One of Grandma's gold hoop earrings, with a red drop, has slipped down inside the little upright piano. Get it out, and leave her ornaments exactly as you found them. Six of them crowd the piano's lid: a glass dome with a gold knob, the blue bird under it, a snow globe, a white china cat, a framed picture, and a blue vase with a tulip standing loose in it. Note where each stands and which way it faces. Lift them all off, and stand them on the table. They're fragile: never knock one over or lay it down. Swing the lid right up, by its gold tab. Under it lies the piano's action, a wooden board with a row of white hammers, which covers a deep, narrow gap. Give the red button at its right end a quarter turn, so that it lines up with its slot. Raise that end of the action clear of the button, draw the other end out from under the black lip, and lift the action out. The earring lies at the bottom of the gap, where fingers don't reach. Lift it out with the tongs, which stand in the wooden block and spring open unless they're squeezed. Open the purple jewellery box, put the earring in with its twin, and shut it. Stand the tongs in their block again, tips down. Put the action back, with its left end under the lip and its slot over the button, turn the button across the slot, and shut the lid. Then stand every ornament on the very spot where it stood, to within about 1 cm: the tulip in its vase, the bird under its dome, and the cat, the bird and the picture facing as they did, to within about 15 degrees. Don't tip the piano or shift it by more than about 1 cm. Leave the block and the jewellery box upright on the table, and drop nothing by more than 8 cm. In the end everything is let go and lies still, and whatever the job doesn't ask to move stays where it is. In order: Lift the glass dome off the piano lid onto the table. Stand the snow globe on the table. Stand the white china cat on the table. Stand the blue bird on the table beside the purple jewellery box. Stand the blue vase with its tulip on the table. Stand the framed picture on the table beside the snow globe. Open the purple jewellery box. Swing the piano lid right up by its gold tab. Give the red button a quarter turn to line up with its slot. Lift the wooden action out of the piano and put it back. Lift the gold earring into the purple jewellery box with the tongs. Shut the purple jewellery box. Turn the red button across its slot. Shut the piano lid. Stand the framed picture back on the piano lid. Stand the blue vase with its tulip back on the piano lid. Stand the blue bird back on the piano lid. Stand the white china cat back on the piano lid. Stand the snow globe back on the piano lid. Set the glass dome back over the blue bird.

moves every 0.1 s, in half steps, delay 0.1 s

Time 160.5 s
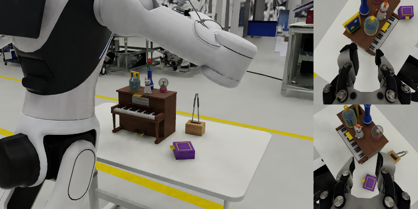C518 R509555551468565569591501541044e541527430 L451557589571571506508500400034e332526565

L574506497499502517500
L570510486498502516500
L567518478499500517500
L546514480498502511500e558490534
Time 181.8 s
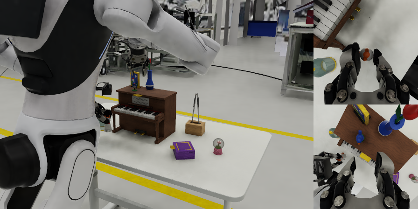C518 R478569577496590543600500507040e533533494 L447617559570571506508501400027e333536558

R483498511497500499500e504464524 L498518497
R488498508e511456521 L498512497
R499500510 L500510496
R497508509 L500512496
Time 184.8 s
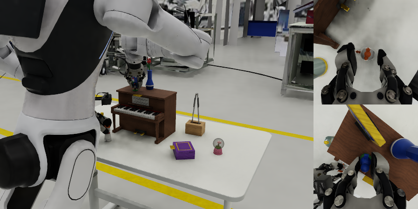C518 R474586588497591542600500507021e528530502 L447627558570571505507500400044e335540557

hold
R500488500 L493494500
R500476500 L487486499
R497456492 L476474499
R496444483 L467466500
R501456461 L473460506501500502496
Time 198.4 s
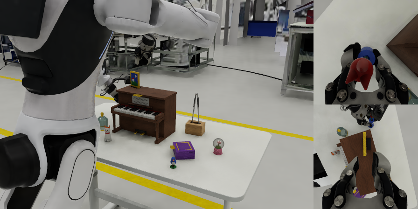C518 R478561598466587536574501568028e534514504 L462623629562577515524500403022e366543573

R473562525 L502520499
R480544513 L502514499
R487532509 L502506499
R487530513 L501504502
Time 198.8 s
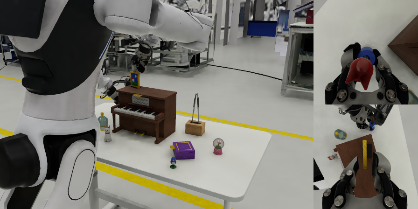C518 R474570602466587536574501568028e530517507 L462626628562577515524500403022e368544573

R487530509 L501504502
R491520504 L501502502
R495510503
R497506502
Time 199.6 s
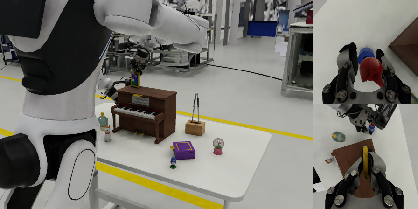C518 R472575604466587536573500568008e527519509 L462626629562576516525500403038e368544573

R501502497500500500493
R502502499500500500493
hold
R502494499 L490490499
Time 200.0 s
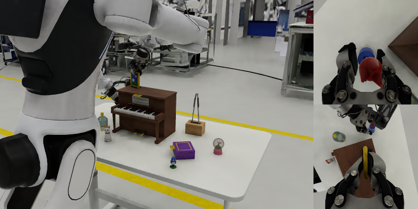C518 R472575604466587536573500568008e527519509 L462626628562577516525500403039e367544573

R502484499 L483480496
R509468496 L468462495
R514454496 L455448489502502499500
R530458490 L447446484509508499500
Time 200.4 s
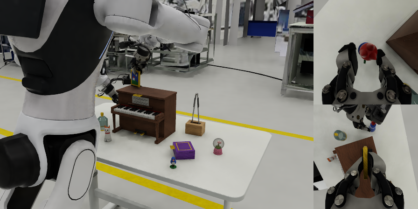C518 R473572602466587535573501568008e529518508 L458621627562577516524500403039e361542573

R541466483 L448450479513512499500
R546474480 L452454474512514497500
R549476476 L453458468515516497500
R554478472 L454462458519518497500
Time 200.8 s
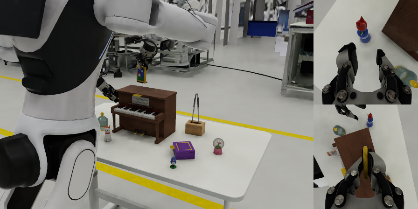C518 R481567598466587535573501568008e534516503 L448610623565574517516508402039e346535571

R558480472 L457466452517518496500
R558482472 L463472443517520496500
R557486470 L470476439519520497500
R557488470 L475482433516520499500
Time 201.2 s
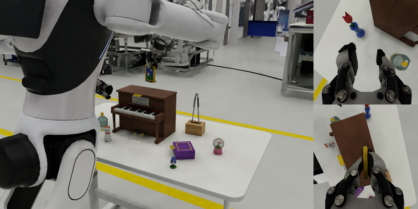C518 R492565592466587535573501568008e540515495 L441603613570569518503522403039e334527568

R556490469 L485488429515518497500
R556494469 L494490425517518496500
R556496469 L496494419515520497500
R556500469 L505496423515520497500
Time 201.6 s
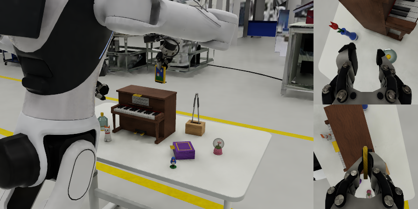C518 R502564586466587536573501568008e545514487 L439600601573566518493533406039e328521565

R554500470 L512500426517520496500
R554502470 L517500423517520496500
R554506470 L519502423515518497500
R553510468e509512459 L526504426515518497500
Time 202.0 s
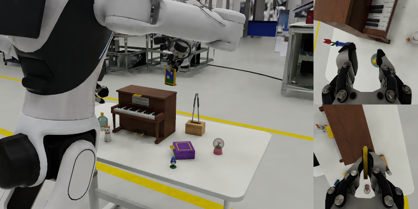C518 R514566578466587536573501568008e548514478 L441599585577562516480547414039e326520563

R553512468e507512460 L530506426515520497500
R551516469 L534508428514520496500
R553518471 L538508430516520495500
R551520469 L539508432516518495500
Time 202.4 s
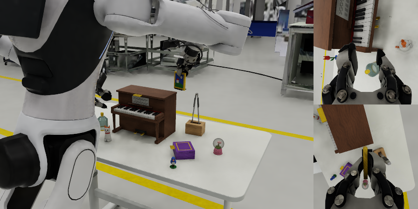C518 R524569572466587536573501569008e550515470 L447601571580558512469558425039e327525562

R550524470 L542510432516518495500e518548484
R550528470 L543512434515518497500e521550481
R548530471 L544512438515518497500
R545534473 L547514441516518495500
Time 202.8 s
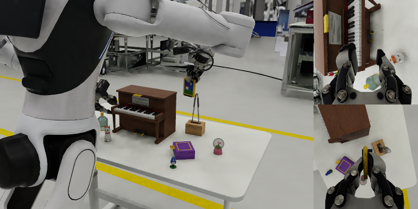C518 R534575565466587536573500569008e551516464 L455602559583555509462568438039e331534559

R543538475 L549516442517518496500
R540540474 L551516446517518496500
R537542476 L555516448517520496500
R534546478 L554518451517520496500
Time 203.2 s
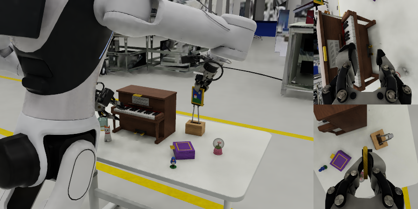C518 R542584560466587536573500568008e551518460 L465606547585552504456576453039e339543557

R530548480 L555516453517518496500
R526552481 L558520453517518496500
R524552485 L560522456517520496500
R519554485 L558522458517520496500
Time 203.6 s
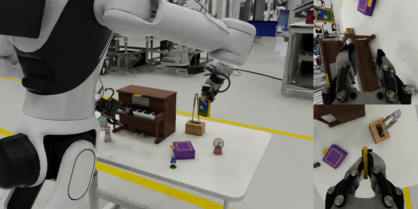C518 R548593556466587536573500568008e550521458 L474609539587550500453582467039e347550556

R515556490 L562522463517520496500
R512560492e495510515 L563524464517520496500
R508558495e498508518 L563524469518518495500
R507552496 L560526471517518496500
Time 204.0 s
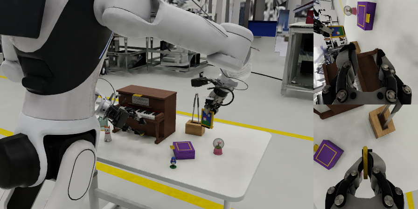C518 R552606552466587536573500568008e548524460 L487615531588548494452587487039e361556556

R503542501 L554522477515516497500
R499536503 L546518487512512497500
R499528503 L537514488508510497500
R498520504 L528514489506508498500
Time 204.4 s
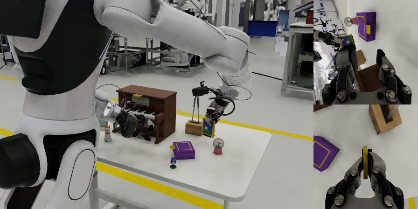C518 R553615552466587536573500568008e547527463 L497619527588547490453588500039e372558555

R498512504e504488514 L517506494504506500500
R496506505e506484513 L514506496
R502502503 L515506497504504500500
R500502507 L517506494
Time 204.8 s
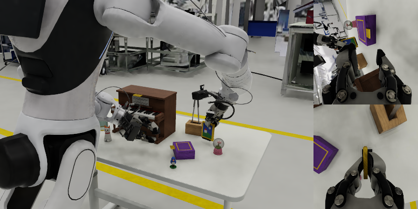C518 R553618551466587536573501568008e547526464 L501621526588547488453588504039e376559555

R500502507 L516506495
R498502508 L516506495502504499500
R499504506e503490512 L514506496
R497502507e503486512 L512504497
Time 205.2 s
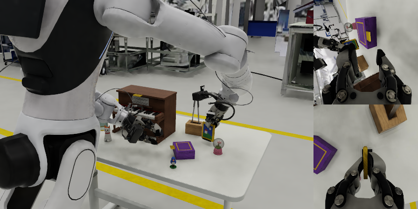C518 R553620551466587536574501568008e547526465 L503623525588547487454588506039e379559554

R500498504 L507500496
R500494507 L503498498
R498494508
R498494508
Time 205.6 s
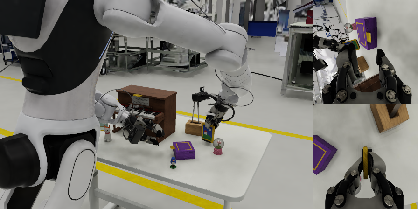C518 R553620551466587535573501568008e548525466 L504623525588547487454588506039e380559554

R498494508
R499496506
R498498504
hold
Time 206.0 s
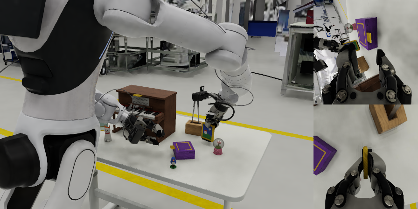C518 R553620552466587536573500568008e548525467 L504623525588547487454589506039e381559554

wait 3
R500504500 L512508497502502499500
R500510500 L526514495
R502518499 L542522494
R501524494 L552526492
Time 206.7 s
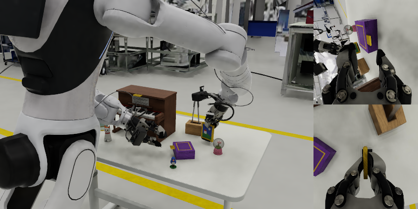C518 R553620553466587537573500568008e548525467 L508625524588546486454589508039e385560552

R500520496 L546524494
R500514496e500492512 L537518495
R501508497e502488511 L522512498
R504506495 L515506497
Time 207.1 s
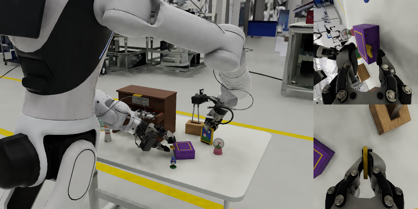C518 R552623552466586537573500568008e547526469 L516629523588546486454589508039e394560548

R503502498 L507494500
L503482501
R502500499500500500520 L502468503
R503500498500500500520 L500464507
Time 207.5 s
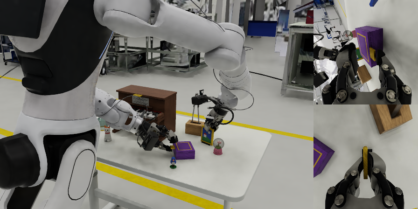C518 R552624552466587536573500568010e547525470 L517627522587547486454588508039e395560548

R503500498500500500515e504486507 L504460507
Re504486507 L507460507
R504496495 L512460507
R502492496 L514460507
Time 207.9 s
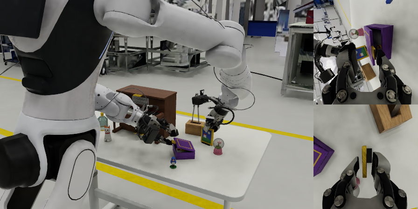C518 R553624552466587536573500568026e548523470 L518621522587547486454588508039e393559551

R508480490 L517462508
R513468487 L519464507
R515460486501498497500 L523466506
R513458487500494496500 L529466505
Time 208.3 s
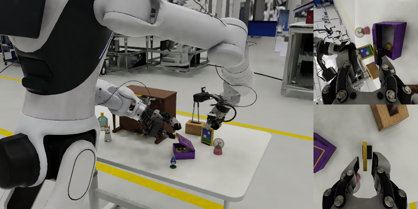C518 R554620550466587536573500569026e549521468 L521614523587547486454588508039e394558552

R506458491498488494500e513458494 L532468505
R506458494498482489500e512456500 L532470505
R500458496499478487500 L532474505
R496458498499478487500 L535478506
